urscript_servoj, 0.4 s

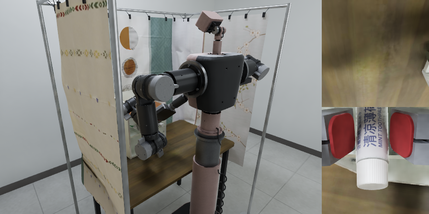R joints -64 113 37 -73 -11 59 60, 448 158 197, 62 47 -63, 17 -86 -48, 25. L joints -83 -93 -99 130 -24 -114 88, 294 158 104, 16 -37 -92, 99 1 17, 106. Camera -596 848 805, 72 -60 -34, -64 -77 0
servoj([-1.1172, 1.9742, 0.6492, -1.2726, -0.1884, 1.0214, 1.0409]) # right
rq_move(196) # right
servoj([-1.4450, -1.6202, -1.7322, 2.2633, -0.4151, -1.9886, 1.5381]) # left
rq_move(0) # left

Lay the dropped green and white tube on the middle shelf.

servoj([-1.0995, 1.9723, 0.6334, -1.2619, -0.1790, 1.0224, 1.0660]) # right
rq_move(157) # right
